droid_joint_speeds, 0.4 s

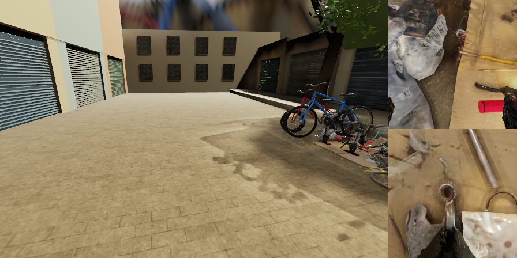R joints 22 121 85 -25 4 17, 471 -46 22, 46 11 -88, 10 -99 -7, 8. L joints 11 78 100 -85 6 12, 279 269 303, 46 -1 -89, -4 -100 -1, 94. Camera -2946 -2132 1131, 22 93 -28, 97 -23 0

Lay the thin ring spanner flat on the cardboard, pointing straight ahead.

[0.33, 0.59, 1.14, -0.43, 0.22, 0.55, 1.00, 0.00, 0.00, 0.00, 0.00, 0.00, 0.00, 0.00]
